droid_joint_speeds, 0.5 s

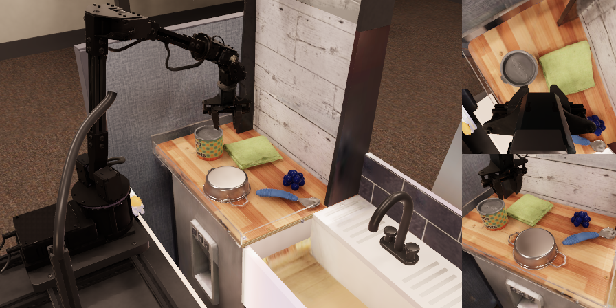R joints 15 9 20 10 56 -56, 307 106 100, 5 17 -98, 91 -41 -2, 31. Camera -156 -729 630, 42 73 -54, 87 -50 0

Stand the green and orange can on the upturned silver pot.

[0.21, 0.19, -0.26, -0.28, 0.21, 0.47, 0.41]
